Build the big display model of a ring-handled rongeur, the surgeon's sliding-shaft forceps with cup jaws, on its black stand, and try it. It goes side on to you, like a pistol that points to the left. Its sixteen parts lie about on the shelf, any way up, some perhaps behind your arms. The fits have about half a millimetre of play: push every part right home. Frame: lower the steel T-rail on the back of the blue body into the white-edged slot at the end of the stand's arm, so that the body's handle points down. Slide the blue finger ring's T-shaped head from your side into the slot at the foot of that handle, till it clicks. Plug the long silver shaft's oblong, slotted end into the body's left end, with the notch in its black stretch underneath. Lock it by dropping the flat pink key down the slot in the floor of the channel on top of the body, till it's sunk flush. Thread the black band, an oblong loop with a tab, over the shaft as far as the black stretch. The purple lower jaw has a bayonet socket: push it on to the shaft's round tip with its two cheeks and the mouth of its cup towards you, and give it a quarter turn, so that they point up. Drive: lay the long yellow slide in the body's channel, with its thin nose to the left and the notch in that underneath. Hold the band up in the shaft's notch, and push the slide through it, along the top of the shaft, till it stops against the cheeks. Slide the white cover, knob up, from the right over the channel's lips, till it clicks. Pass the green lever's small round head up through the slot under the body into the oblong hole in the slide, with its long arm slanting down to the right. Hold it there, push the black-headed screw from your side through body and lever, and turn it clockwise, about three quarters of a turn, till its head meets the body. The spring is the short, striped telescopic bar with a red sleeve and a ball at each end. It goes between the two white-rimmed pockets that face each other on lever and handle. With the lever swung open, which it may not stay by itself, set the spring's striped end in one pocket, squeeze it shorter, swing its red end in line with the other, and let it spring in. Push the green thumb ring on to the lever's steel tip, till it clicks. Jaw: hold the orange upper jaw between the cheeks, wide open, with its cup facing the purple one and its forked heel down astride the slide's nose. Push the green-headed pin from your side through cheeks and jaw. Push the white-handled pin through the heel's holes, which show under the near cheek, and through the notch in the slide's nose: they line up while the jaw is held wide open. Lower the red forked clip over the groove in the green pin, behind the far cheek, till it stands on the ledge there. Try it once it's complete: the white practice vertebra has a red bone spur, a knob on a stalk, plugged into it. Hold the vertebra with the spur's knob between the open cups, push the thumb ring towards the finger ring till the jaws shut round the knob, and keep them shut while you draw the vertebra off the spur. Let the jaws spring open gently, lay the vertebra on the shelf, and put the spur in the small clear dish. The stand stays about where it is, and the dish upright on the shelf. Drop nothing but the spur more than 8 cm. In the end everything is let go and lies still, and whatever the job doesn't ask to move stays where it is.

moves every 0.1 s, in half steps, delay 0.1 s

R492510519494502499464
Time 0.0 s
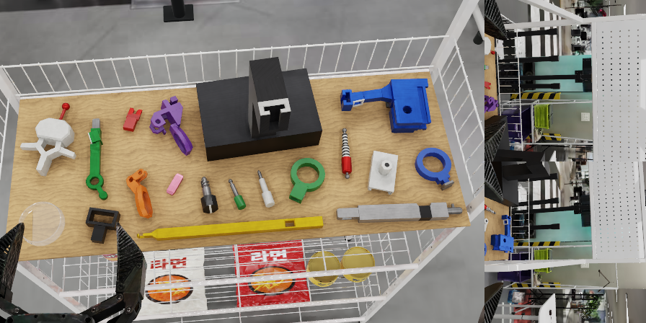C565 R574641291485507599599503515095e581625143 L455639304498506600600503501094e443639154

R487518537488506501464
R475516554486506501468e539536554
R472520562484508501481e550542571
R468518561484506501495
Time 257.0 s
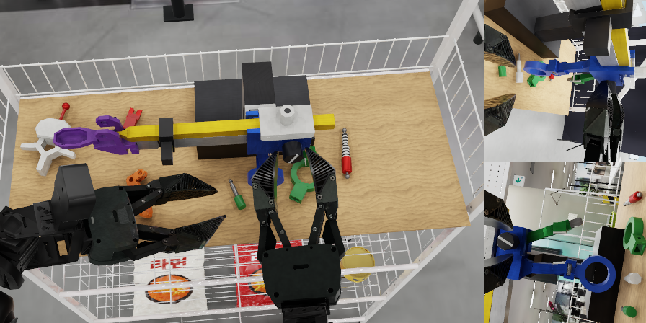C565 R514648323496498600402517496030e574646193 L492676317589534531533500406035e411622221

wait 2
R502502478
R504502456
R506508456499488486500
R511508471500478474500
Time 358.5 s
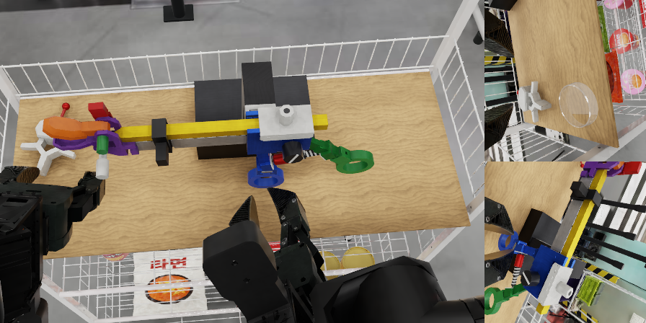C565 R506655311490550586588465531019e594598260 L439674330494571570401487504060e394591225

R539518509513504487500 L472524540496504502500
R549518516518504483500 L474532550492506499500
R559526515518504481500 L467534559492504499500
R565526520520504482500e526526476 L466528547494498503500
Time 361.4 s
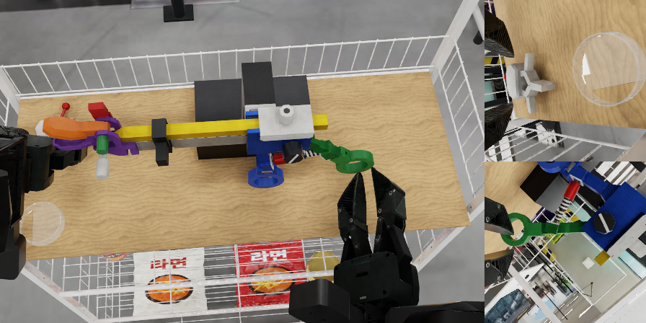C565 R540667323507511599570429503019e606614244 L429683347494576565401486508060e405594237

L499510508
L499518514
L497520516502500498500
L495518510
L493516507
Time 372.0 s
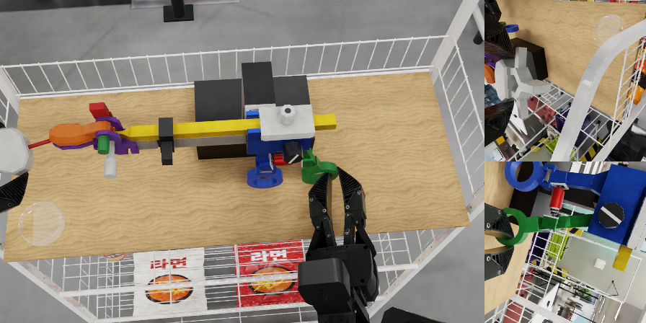C565 R531677329503515599594465502008e598632229 L437643321549562562458455579053e382576202

L488502497
L488502497
L486502495
L484504495
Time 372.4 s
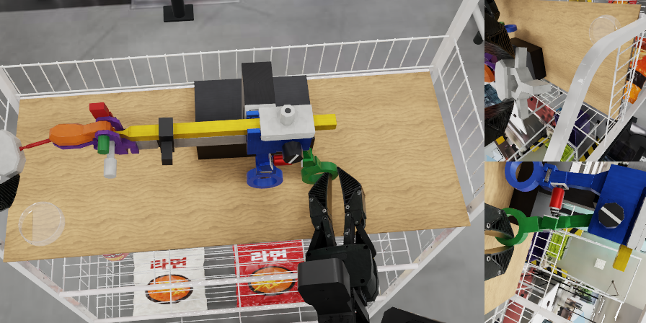C565 R531677329503515599594465502008e598632228 L434643320549562562458454579053e382576201

L488502495
L494502497
hold
hold
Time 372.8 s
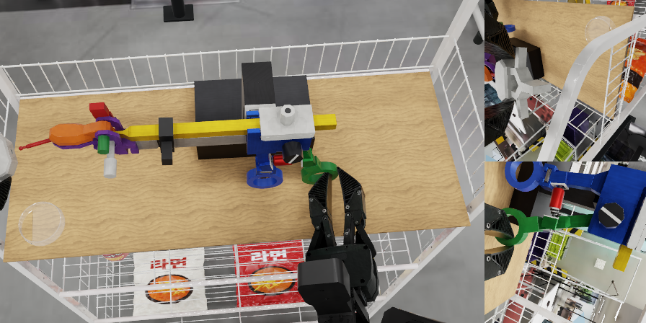C565 R531677329503515599594465502008e598632228 L432643320549562562458455579053e381576200

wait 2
L510510483500494500490
L519518468500488502490
L536536457498482498490
L546544458501478494490
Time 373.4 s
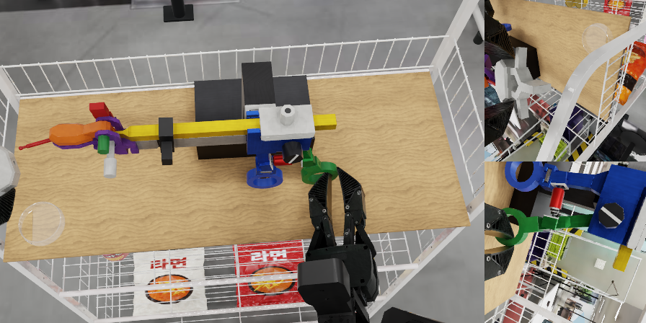C565 R531677329503515599594465502008e598632228 L433646316544562565453454575053e381576197

L535536467498486496490
L533540487499484490490
L533548509502474482490
L532548499497484486490
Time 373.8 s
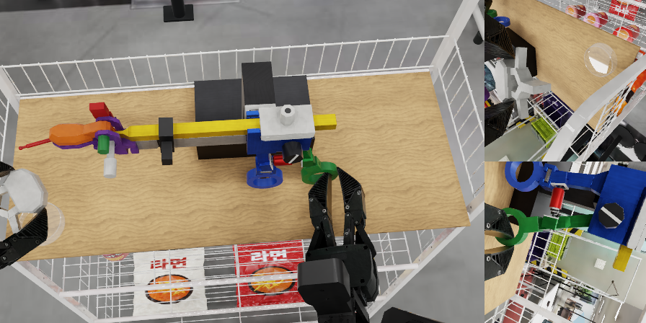C565 R531677329503515599594465502008e598632228 L440654313537558572439457567053e381578197

L526546506491490489490
L526550520487490489490
L536558523483492486490
L530558529479498490490
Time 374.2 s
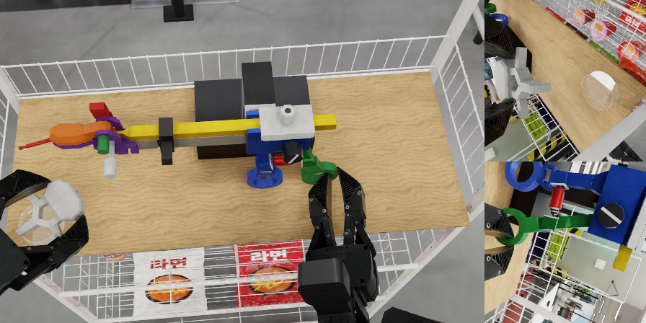C565 R531677329503515599594465502008e598632228 L446663314537559571431466564053e383581205

L527556535473504492490
L517538530478504494490
L513534535482502496490e528522549
L519542532480502496490e534526551
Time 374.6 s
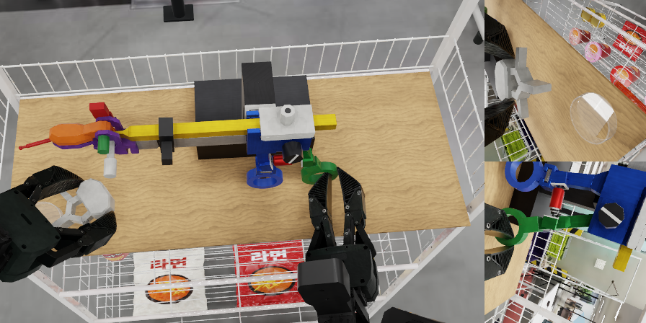C565 R531677329503515599594465502008e598632228 L453675320543569559430484570053e389586218

L521540530482502496490
L510534525490498503490
L504528522497494508490
L509522517499494508490
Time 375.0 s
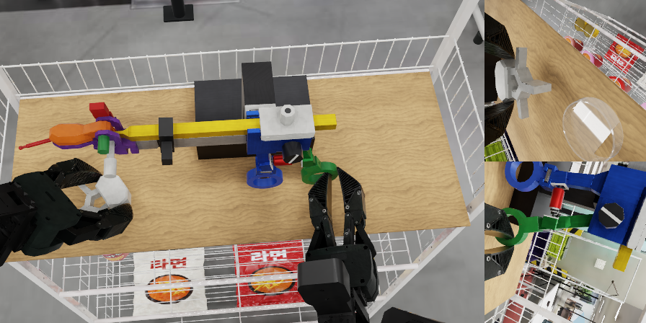C565 R531677329503515599594465502008e598632228 L457683325543574551431491571053e395590227

L507518513497496508490
L505514510497496506490
L501512508
L499512506
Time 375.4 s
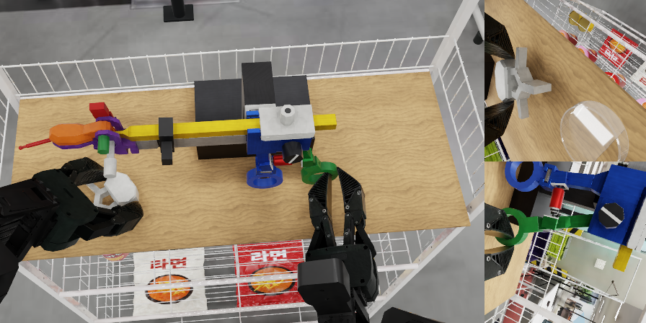C565 R531677329503515599594465502008e598632228 L458687327538577551429489570053e398592231

L502514504500498502490
L502514504
L502510502
L498506500500500502514
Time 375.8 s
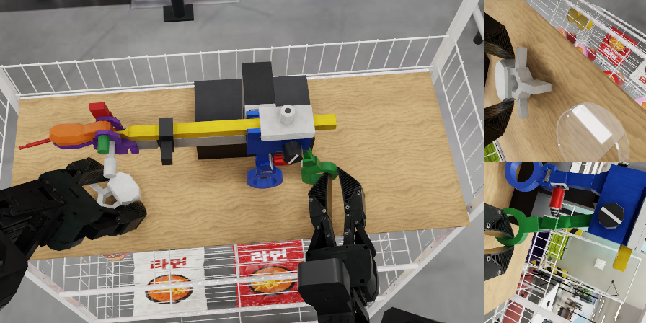C565 R531677329503515599594465502008e598632228 L458689328537577552429488569053e400593232

L500500500500500500510
L500500500500500500509
hold
hold
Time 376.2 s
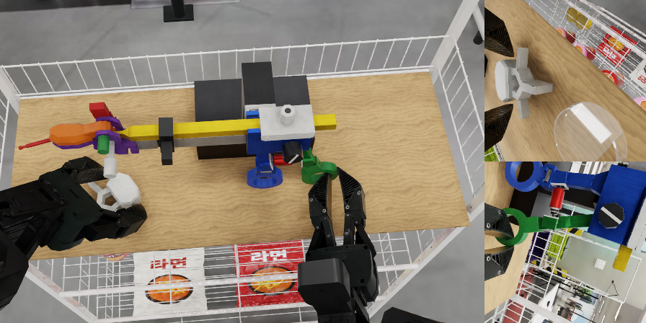C565 R531677329503515599594465502008e598632228 L458689328537577552429488569062e399593232

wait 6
L493482487
L484464475
L481432462508506505500
L490412455515512509500
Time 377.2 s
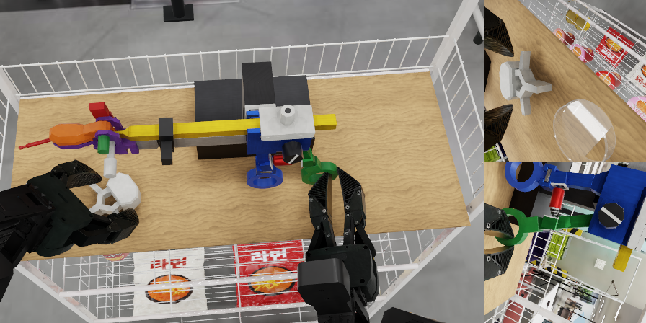C565 R531677329503515599594465502008e598632228 L455685324536577552429487569062e396590228

L497398447519516514460
L501394442521520516460
L492390449519524518460
L480392454514526521476
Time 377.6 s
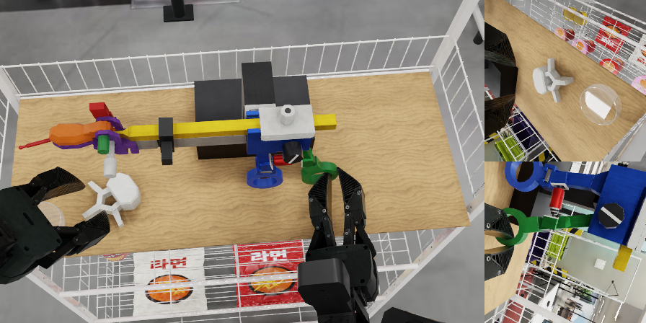C565 R531677329503515599594465502008e598632228 L453668315534574557437473573037e387582217

L460396476506526525487
L447402491500528526494
L444412519502526526500
L451426534504524526500
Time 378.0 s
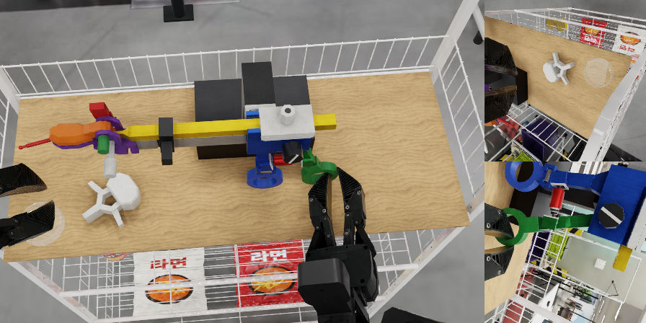C565 R531677329503515599594465502008e598632228 L443646309532579553462460583013e383574206

L475456534507514517500
L494480528507506507500
L502496518504504502500
L501498516502504502500
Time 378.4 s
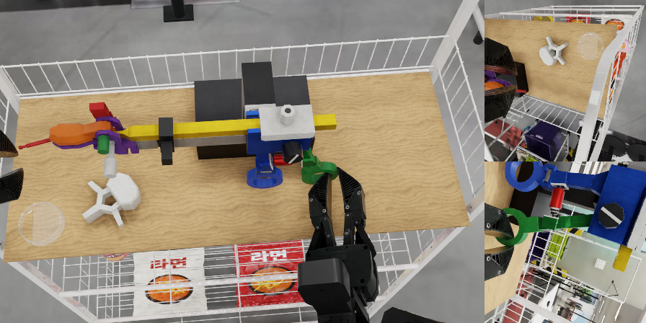C565 R531677329503515599594465502008e598632228 L439638315529580553474454585013e383572207

L501498514504502502500
L501498514504502502500e501510506
L501498514
L501500508
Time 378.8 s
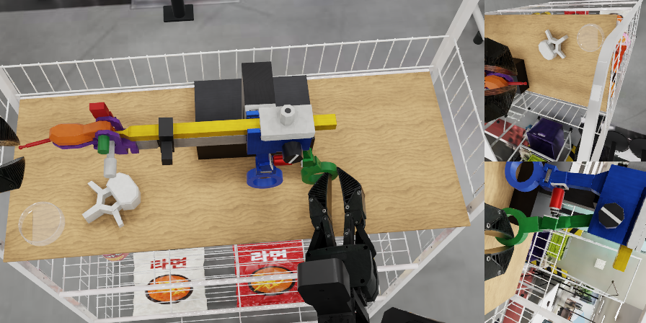C565 R531677329503515599594465502008e598632228 L439638318528579554476451584013e384572209

L500498504
hold
hold
L505506508502498504500
L509510513501494508500
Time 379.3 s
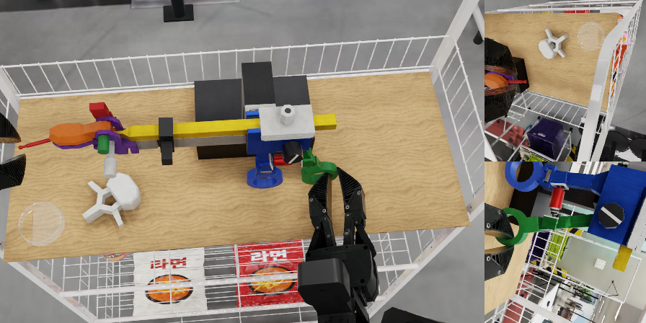C565 R531677329503515599594465502008e598632228 L439638319528579554476451584013e384573210

L511510509499494508500
L510510505
L507508507
L503512508
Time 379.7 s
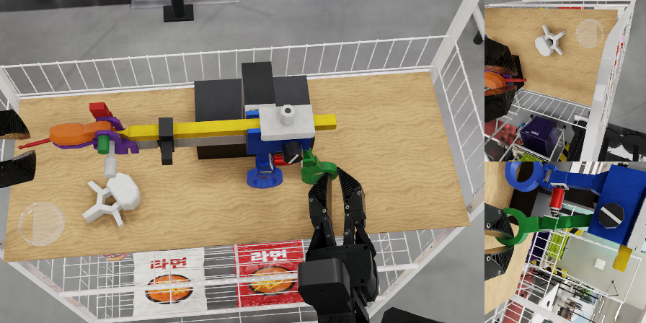C565 R531677329503515599594465502008e598632228 L441640320523580555476450583013e386573215

L503514508
L501514508
L502508504500500500486
L500504502500500502486
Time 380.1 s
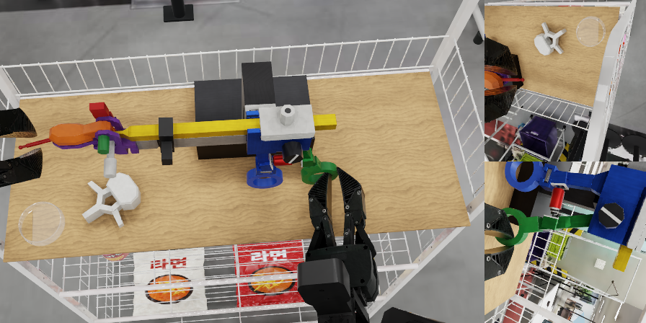C565 R531677329503515599594465502008e598632228 L442642322523580555476450583011e386573216

L500502500500500502492
hold
hold
hold
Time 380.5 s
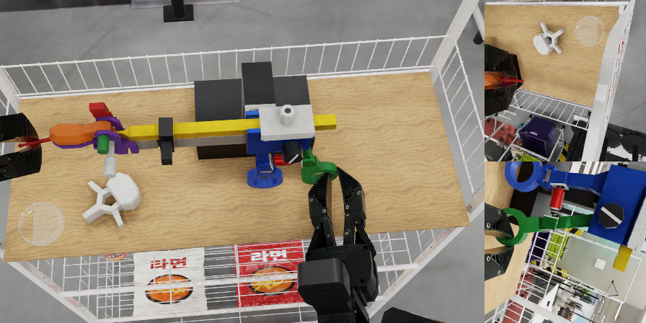C565 R531677329503515599594465502008e598632229 L442642322522581555476450583002e387574217

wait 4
R504496500498500496493
R508494501499500492493
R512492503501500490493
R512492503501500490493
R512492501501500488493
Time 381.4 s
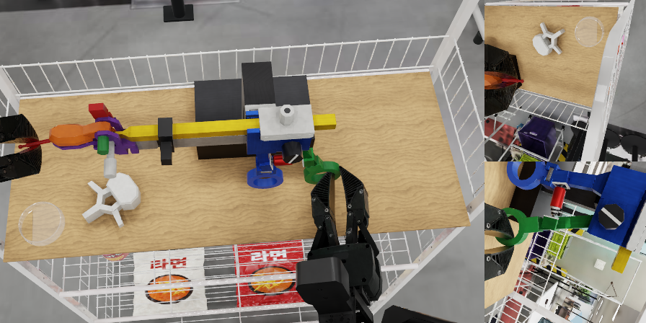C565 R532676329504515599592460503008e599631229 L441642322522581555476450583002e387574217

R512490501501500490493
R512492501501500490493
R512492501501500490493
R512490501501500490493
